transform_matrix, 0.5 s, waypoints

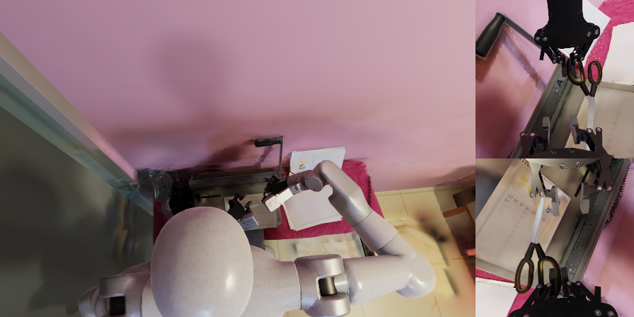R 331 -172 195, 14 54 -83, 74 50 45, 7. L 296 -81 198, 69 -58 -43, -72 -48 -51, 28. Camera 17 -48 1237, 40 -2 -92, -9 -100 -2
right matrix: -0.656 0.743 0.136 0.331 0.678 0.499 0.540 -0.172 0.333 0.446 -0.831 0.195; gripper: 0.007
left matrix: -0.092 -0.717 0.691 0.296 -0.656 -0.478 -0.584 -0.081 0.750 -0.506 -0.426 0.198; gripper: 0.028

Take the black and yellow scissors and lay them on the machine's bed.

right matrix: -0.653 0.744 0.141 0.341 0.682 0.497 0.536 -0.174 0.329 0.447 -0.832 0.196; gripper: 0.000
left matrix: -0.219 -0.727 0.650 0.289 -0.692 -0.354 -0.629 -0.096 0.688 -0.588 -0.426 0.192
